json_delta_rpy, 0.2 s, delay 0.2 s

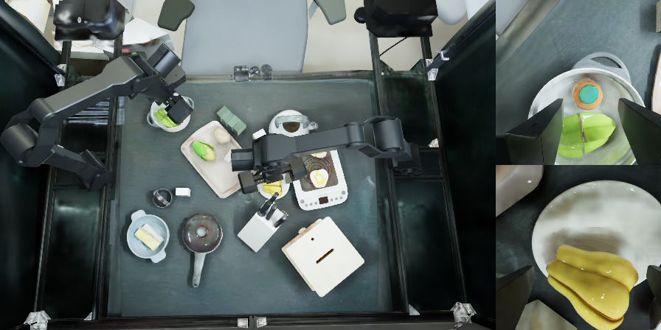R -47 -63 30, -26 -6 -96, 22 -97 0, 83. L 210 215 100, 17 -20 -96, -78 -63 0, 41. Camera -189 17 1000, 21 -1 -98, -5 -100 0

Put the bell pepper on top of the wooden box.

{"right": {"position": {"x": 0.0, "y": -2.8, "z": 0.6}, "rotation": {"roll": 0.2, "pitch": -0.1, "yaw": 0.3}, "grip": 0.50}, "left": {"grip": 0.49}}
